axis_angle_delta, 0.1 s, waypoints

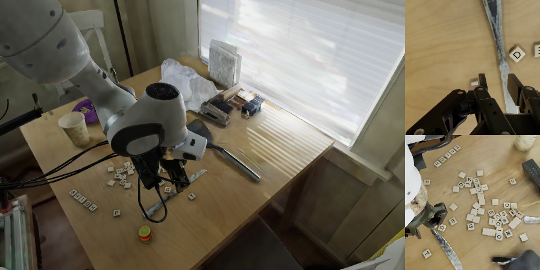R 499 73 69, 1 1 -100, -3 100 1, 32. Camera 352 -373 732, 33 63 -70, 88 -48 -1

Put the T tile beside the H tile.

position: 3.0 -1.4 -2.5; rotation: -0.05 0.05 1.00 8.8; gripper: 3.2
